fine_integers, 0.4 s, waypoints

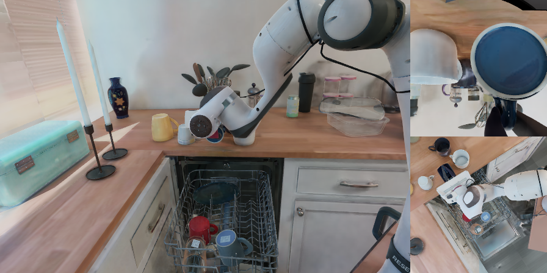R 728 -22 139, 68 -70 -22, 72 70 3, 11. Camera -39 569 446, 76 -53 -38, -59 -80 -6
72817,-2216,13904,7303,16722,-5457,1134

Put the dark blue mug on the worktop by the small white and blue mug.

74502,-3698,12317,6885,16595,-5612,0
